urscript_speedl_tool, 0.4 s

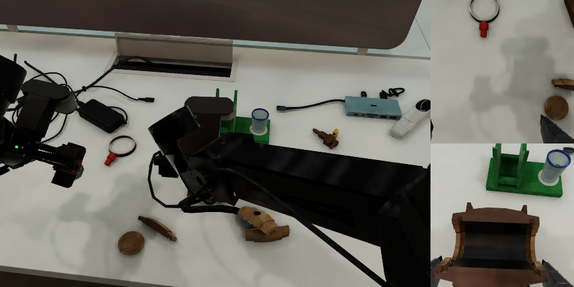R -9 511 447, 6 66 75, 100 0 -7, 80. L -255 460 388, 17 88 44, 94 -1 -35, 87. Camera 611, 0 73 69, 100 0 0

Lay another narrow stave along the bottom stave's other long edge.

speedl(in_tool([-0.003, 0.000, 0.001, 0.00, 0.00, 0.00]), a=5) # right
rq_move(59) # right
speedl(in_tool([0.000, 0.000, 0.000, 0.00, 0.00, 0.00]), a=5) # left
rq_move(0) # left
